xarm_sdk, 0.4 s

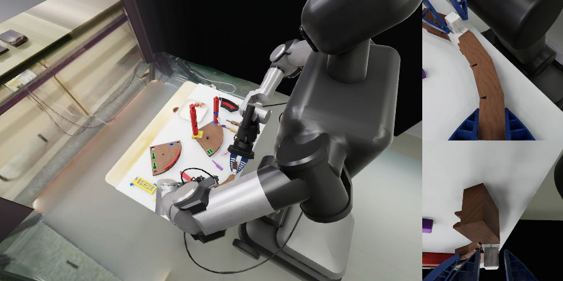R 171 73 47, -7 63 -78, -99 -11 0, 22. L 209 183 22, -50 -59 -63, -77 64 0, 22. Camera 104 436 910, 24 -45 -86, -88 -47 0
right.set_servo_cartesian([171.4, 72.8, 47.1, 180.0, 39.1, -83.5])
right.set_gripper_position(184)
left.set_servo_cartesian([208.7, 183.2, 22.0, 179.8, -50.8, -129.6])
left.set_gripper_position(182)

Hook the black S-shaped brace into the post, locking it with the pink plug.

right.set_servo_cartesian([177.2, 41.2, 79.0, 184.1, 40.6, -81.4])
right.set_gripper_position(370)
left.set_servo_cartesian([223.7, 202.0, 39.6, 179.7, -50.9, -129.6])
left.set_gripper_position(288)
